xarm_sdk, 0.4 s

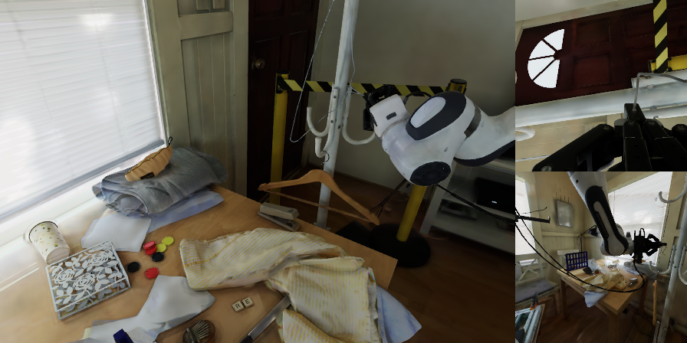R 727 -12 382, 86 -50 11, 19 11 -98, 2. Camera 202 707 651, 70 -48 -52, -56 -83 2
arm.set_servo_cartesian([727.3, -12.5, 382.3, -83.5, 10.9, -118.7])
arm.set_gripper_position(22)

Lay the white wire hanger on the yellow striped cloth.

arm.set_servo_cartesian([729.6, -11.9, 382.2, -83.9, 10.3, -118.6])
arm.set_gripper_position(3)
